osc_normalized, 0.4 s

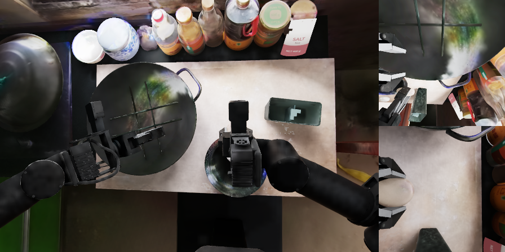R 300 -15 102, 35 3 -94, 4 -100 -2, 49. L 294 210 163, 32 -63 -71, 12 -71 69, 35. Camera 280 12 871, 5 14 -99, 1 -99 -14

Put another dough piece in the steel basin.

[-0.357, 0.070, -0.005, 0.029, -0.006, 0.033, 0.12, 0.000, 0.000, 0.000, 0.000, 0.000, 0.000, 0.34]
